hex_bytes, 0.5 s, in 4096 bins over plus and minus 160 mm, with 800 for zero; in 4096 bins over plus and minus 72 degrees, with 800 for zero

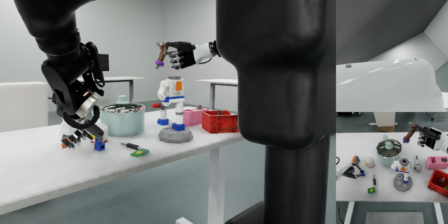R -13 -63 995, -83 -54 -10, -44 54 72, 25, tips -67 134 179, -67 174 195, -65 125 142, -84 131 131, -103 137 119. L -211 217 754, 50 53 68, -81 2 58, 39, tips 38 109 195, 41 180 210, 45 124 155, 66 127 146, 87 134 139. Camera 254, 0 18 98, 100 0 0

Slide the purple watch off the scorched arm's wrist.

800800800800800800FFF80080080080080080080080080080080080080080080054E7D78528AA7F083E7FF7FF7F3801800800800800800800800800800800800800
